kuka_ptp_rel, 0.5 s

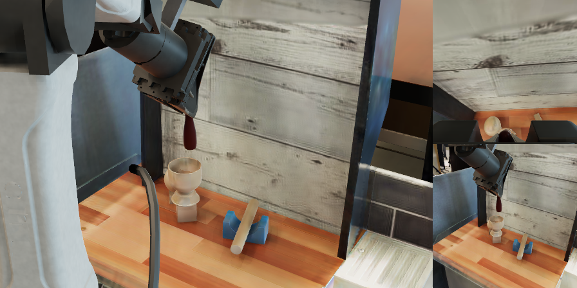R joints 27 93 64 -11 19 21, 405 160 177, 79 3 -61, -2 -100 -8, 14. Camera -209 -288 531, 74 48 -47, 54 -84 0

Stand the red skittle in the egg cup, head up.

PTP_REL {A1 -0.04, A2 -0.13, A3 -0.53, A4 0.43, A5 0.01, A6 0.01}
GRIP(8.8)
